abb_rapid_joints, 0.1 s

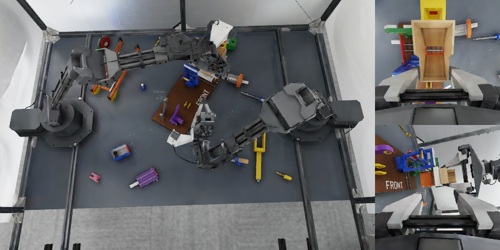R joints 24 37 5 -71 106 56, 9 -63 155, 100 1 -5, 5 -17 98, 53. L joints 11 38 -40 14 81 -48, 143 -86 161, 22 -14 -97, -54 -84 0, 51. Camera -319 -13 968, 30 1 -95, -2 -100 -1
T_ROB_R: MoveAbsJ [23.9,37.2,4.8,-71.2,106.3,56.2], vmax, fine, tool0;
T_ROB_R: g_MoveTo 53.5;
T_ROB_L: MoveAbsJ [11.1,38.3,-39.9,13.5,81.3,-48.2], vmax, fine, tool0;
T_ROB_L: g_MoveTo 51.0;

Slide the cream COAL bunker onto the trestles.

T_ROB_R: g_MoveTo 53.1;
T_ROB_L: MoveAbsJ [11.2,38.4,-39.7,13.5,81.3,-47.9], vmax, fine, tool0;
T_ROB_L: g_MoveTo 10.3;
